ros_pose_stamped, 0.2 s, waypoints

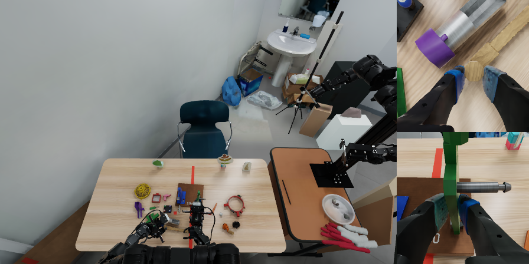R 343 -59 99, 96 -8 -25, -8 -100 2, 8. L 208 141 32, 28 -41 -87, -82 -57 0, 17. Camera -68 -62 1273, 62 0 -78, -1 -100 -1
right_pose: {position: {x: 0.3434, y: -0.0588, z: 0.0988}, orientation: {x: 0.790, y: -0.026, z: 0.612, w: 0.031}}
right_gripper: {position: 0.0079}
left_pose: {position: {x: 0.2080, y: 0.1405, z: 0.0325}, orientation: {x: 0.856, y: -0.449, z: 0.226, w: 0.119}}
left_gripper: {position: 0.0175}

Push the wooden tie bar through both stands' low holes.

right_pose: {position: {x: 0.3443, y: -0.0590, z: 0.0990}, orientation: {x: 0.791, y: -0.030, z: 0.611, w: 0.031}}
right_gripper: {position: 0.0000}
left_pose: {position: {x: 0.2098, y: 0.1418, z: 0.0703}, orientation: {x: 0.856, y: -0.449, z: 0.225, w: 0.118}}
left_gripper: {position: 0.0000}
